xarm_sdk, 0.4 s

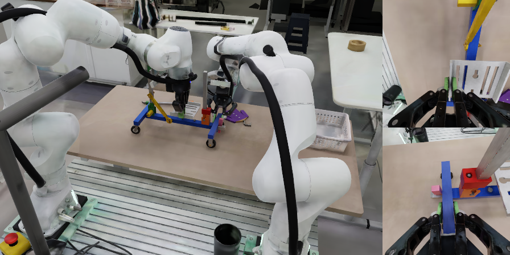R 454 -87 62, -71 1 -70, 1 100 1, 23. L 368 44 123, 0 0 -100, 100 -3 0, 4. Camera -731 -326 829, 80 24 -55, 29 -96 0
right.set_servo_cartesian([454.5, -87.2, 62.0, 179.2, -45.2, -180.0])
right.set_gripper_position(239)
left.set_servo_cartesian([368.3, 44.2, 123.1, 179.8, 0.1, 88.5])
left.set_gripper_position(46)

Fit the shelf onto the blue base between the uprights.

right.set_servo_cartesian([454.5, -87.1, 62.1, 179.2, -45.1, -179.8])
right.set_gripper_position(4)
left.set_servo_cartesian([369.0, 43.6, 106.2, 179.6, 0.0, 88.5])
left.set_gripper_position(2)
